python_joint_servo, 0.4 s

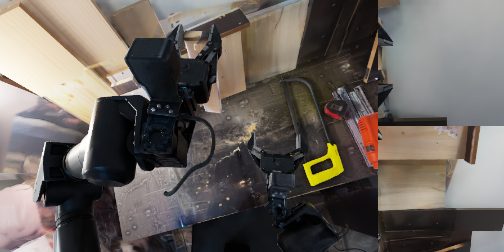R joints 17 -19 32 -134 -6 24 -42, 419 -109 231, 99 -5 -9, -5 -100 6, 107. L joints -64 33 -41 -122 101 43 80, 535 65 526, 97 -13 -19, -13 -99 0, 52. Camera 306 -3 852, 19 22 -96, 4 -98 -22
right.servo_j([0.299, -0.334, 0.552, -2.345, -0.113, 0.424, -0.726])
right.gripper.move(0.107)
left.servo_j([-1.123, 0.574, -0.713, -2.134, 1.769, 0.744, 1.400])
left.gripper.move(0.052)

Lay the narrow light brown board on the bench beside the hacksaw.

right.servo_j([0.117, -0.224, 0.713, -2.020, 0.022, 0.156, -0.886])
left.servo_j([-1.073, 0.497, -0.830, -2.118, 1.637, 0.686, 1.367])
left.gripper.move(0.011)
